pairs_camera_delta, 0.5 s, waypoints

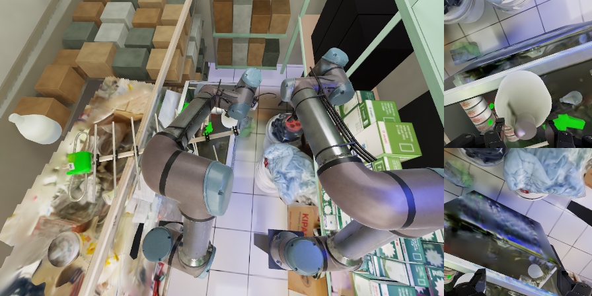R 293 -163 903, -33 48 81, 31 87 -38, 86. L 42 -195 1008, -24 23 94, -49 81 -32, 52. Camera 1226, -4 -39 -92

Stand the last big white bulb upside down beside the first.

R: position x=+0 y=+0 z=+0 rotation rx=+0.0 ry=-0.5 rz=-0.6 grip=+1 | L: position x=+1 y=+1 z=+2 rotation rx=+0.0 ry=+0.1 rz=+0.0 grip=-52
